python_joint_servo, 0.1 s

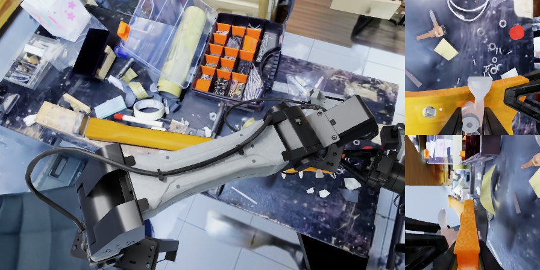R joints 1 87 23 27 -65 49, 282 -153 118, 33 91 -25, 3 -27 -96, 15. L joints -57 116 99 -47 -3 -46, 280 -100 139, 29 -34 -89, -22 -93 28, 18. Camera 70 40 721, 32 16 -93, 20 -97 -10
right.servo_j([0.020, 1.518, 0.405, 0.478, -1.134, 0.862])
right.gripper.move(0.015)
left.servo_j([-0.991, 2.027, 1.732, -0.815, -0.055, -0.801])
left.gripper.move(0.018)

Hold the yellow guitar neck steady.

right.servo_j([0.019, 1.518, 0.405, 0.477, -1.134, 0.863])
right.gripper.move(0.006)
left.servo_j([-0.969, 2.031, 1.714, -0.779, 0.013, -0.792])
left.gripper.move(0.006)
